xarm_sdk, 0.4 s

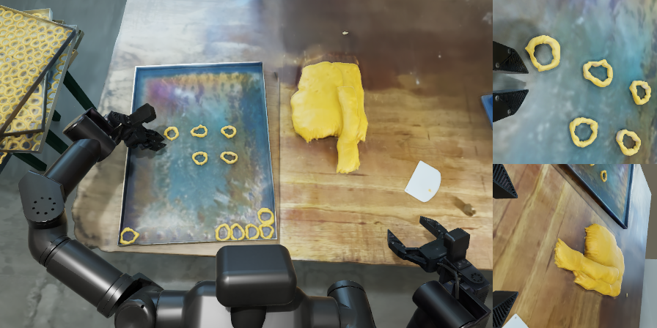R 268 -439 192, 74 33 -58, 40 -92 -1, 103. L 553 336 49, 20 -44 -88, -92 -39 -1, 20. Camera 37 13 1165, 37 1 -93, 5 -100 1
right.set_servo_cartesian([268.3, -439.4, 191.6, -179.2, -54.5, 22.9])
right.set_gripper_position(850)
left.set_servo_cartesian([552.7, 336.3, 48.5, -179.1, -28.6, -67.4])
left.set_gripper_position(162)

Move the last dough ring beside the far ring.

left.set_servo_cartesian([446.1, 354.6, 52.2, -178.9, -27.7, -84.0])
left.set_gripper_position(167)
